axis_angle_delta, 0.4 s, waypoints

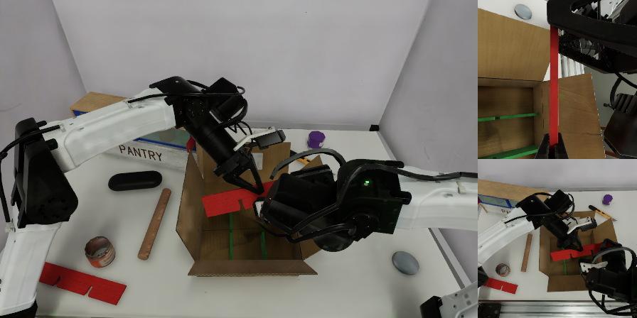R 207 -154 257, 87 -5 -49, -49 -27 -83, 63. L 215 -56 242, -38 -68 -62, -87 5 48, 5. Camera -183 -18 678, 74 0 -67, 2 -100 2

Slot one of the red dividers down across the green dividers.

right position: -4.4 -1.2 2.0; rotation: -0.20 0.72 -0.66 3.4; gripper: 6.4
left position: 3.3 -1.3 -1.4; rotation: -0.15 -0.98 0.16 10.3; gripper: 0.0
